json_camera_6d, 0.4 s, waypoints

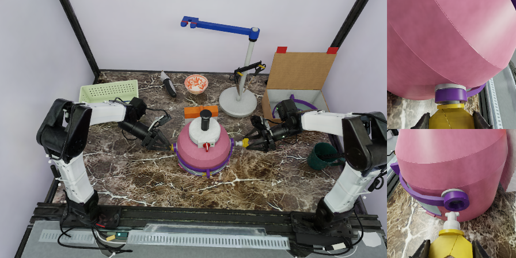R 209 52 896, -90 34 28, -5 -70 71, 42. L -98 67 884, 84 52 16, 6 21 -98, 42. Camera 863, 0 -56 -83
{"right": {"position": [0.209, 0.052, 0.896], "rotation": [-0.435, -0.625, -0.648, -0.048, -0.702, 0.710], "gripper": 0.042}, "left": {"position": [-0.098, 0.067, 0.884], "rotation": [0.539, -0.830, -0.145, 0.056, 0.207, -0.977], "gripper": 0.042}}

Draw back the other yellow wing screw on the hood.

{"right": {"position": [0.228, 0.073, 0.928], "rotation": [-0.609, -0.557, -0.564, -0.002, -0.710, 0.704], "gripper": 0.031}, "left": {"position": [-0.098, 0.067, 0.884], "rotation": [0.538, -0.832, -0.136, 0.058, 0.198, -0.978], "gripper": 0.034}}
